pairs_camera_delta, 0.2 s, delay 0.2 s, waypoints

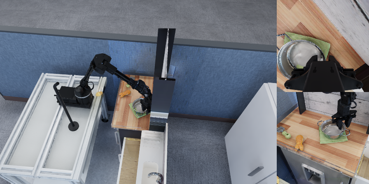R 44 104 1183, -1 62 79, 65 60 -46, 24. Camera 1028, 0 -62 -78

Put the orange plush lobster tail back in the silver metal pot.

position x=-40 y=-56 z=-7 rotation rx=-0.3 ry=+0.4 rz=-0.2 grip=+15
